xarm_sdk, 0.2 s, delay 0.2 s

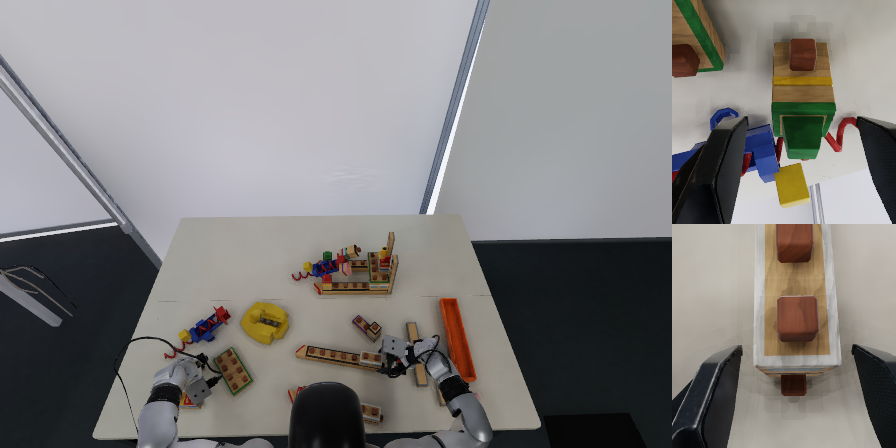R 278 -152 47, 14 70 -70, 98 -21 -1, 52. L 283 384 58, 42 24 -87, -50 87 -1, 55. Camera -64 -9 1015, 67 -3 -74, -4 -100 0
right.set_servo_cartesian([277.8, -151.8, 46.7, -179.1, -45.8, 77.3])
right.set_gripper_position(533)
left.set_servo_cartesian([283.3, 383.7, 58.0, -179.5, 29.1, -149.9])
left.set_gripper_position(563)

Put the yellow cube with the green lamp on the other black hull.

right.set_servo_cartesian([277.8, -151.9, 46.5, -179.2, -45.8, 77.4])
right.set_gripper_position(535)
left.set_servo_cartesian([290.4, 389.4, 45.6, -179.3, 29.3, -149.8])
left.set_gripper_position(538)
